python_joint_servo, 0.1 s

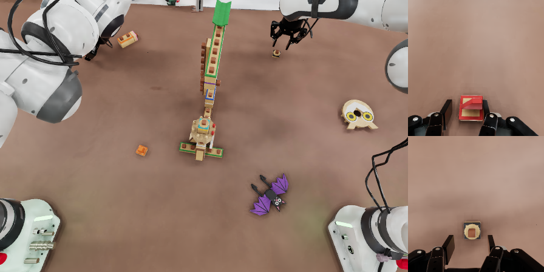R joints 14 51 0 -75 1 125 29, 721 -339 62, 0 0 -100, -26 -97 0, 52. L joints -46 66 41 -76 -2 116 -110, 679 483 13, -7 64 -77, 100 4 -6, 46. Camera 5 1 790, 37 -2 -93, 2 -100 3
right.servo_j([0.242, 0.882, -0.007, -1.301, 0.017, 2.183, 0.510])
right.gripper.move(0.052)
left.servo_j([-0.797, 1.157, 0.723, -1.324, -0.032, 2.031, -1.914])
left.gripper.move(0.046)

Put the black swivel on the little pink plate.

right.gripper.move(0.053)
left.servo_j([-0.828, 1.179, 0.755, -1.314, -0.004, 2.031, -1.969])
